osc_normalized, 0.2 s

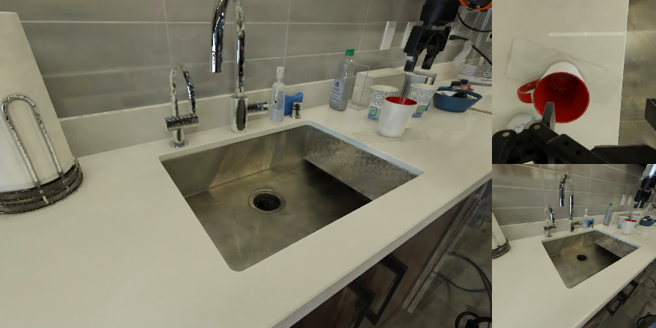R 488 -148 210, 1 0 -100, -4 100 0, 84. Camera 117 606 329, 73 -44 -52, -51 -86 2

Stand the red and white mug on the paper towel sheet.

[0.003, 0.001, 0.002, 0.000, 0.000, 0.000, -1.00]
